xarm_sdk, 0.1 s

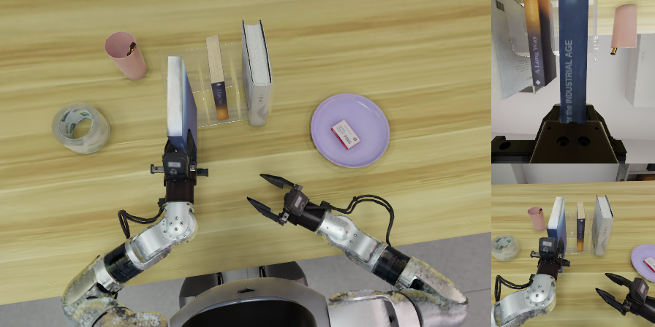R 220 -50 137, 60 80 -10, -80 60 0, 49. L 333 84 192, 99 -9 -7, 9 100 2, 25. Camera 117 -4 764, 25 -4 -97, -14 -99 1
right.set_servo_cartesian([220.3, -50.4, 137.5, 177.5, 84.4, -129.4])
right.set_gripper_position(493)
left.set_servo_cartesian([333.1, 84.1, 191.8, 163.4, 85.6, 158.1])
left.set_gripper_position(253)

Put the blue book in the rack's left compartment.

right.set_servo_cartesian([220.4, -50.4, 137.3, 177.2, 84.4, -129.7])
right.set_gripper_position(509)
left.set_servo_cartesian([379.6, 78.4, 205.3, 181.0, 88.4, 178.6])
left.set_gripper_position(0)
